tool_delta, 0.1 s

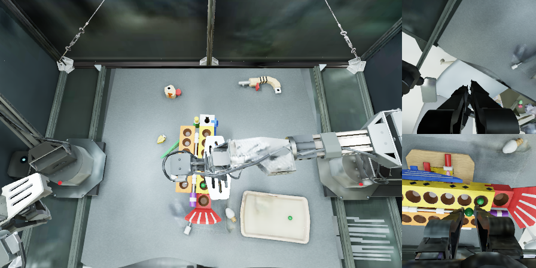R 19 646 101, -23 97 -2, 4 -1 -100, 12. L -327 513 -8, 18 95 -25, 82 0 57, 0. Camera 828, 0 95 32, 100 0 0

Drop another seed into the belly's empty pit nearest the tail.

R494492511500498503488 L500500500
